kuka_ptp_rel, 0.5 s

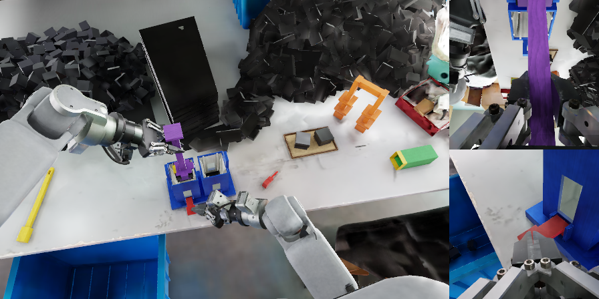R joints -66 85 15 114 -22 -40 -51, 429 69 53, 46 70 -55, 83 -55 0, 4. L joints 125 49 -88 -83 113 -11 -61, 518 58 274, -4 -69 -73, 100 -6 0, 18. Camera 119 69 941, 47 -15 -87, -30 -95 0

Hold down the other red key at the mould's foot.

R: PTP_REL {A1 0.72, A2 -2.37, A3 -1.69, A4 -0.06, A5 3.61, A6 -0.87, A7 3.03}
R: GRIP(2.7)
L: PTP_REL {A1 5.61, A2 1.03, A3 3.03, A4 0.44, A5 1.30, A6 5.37, A7 5.45}
L: GRIP(3.3)
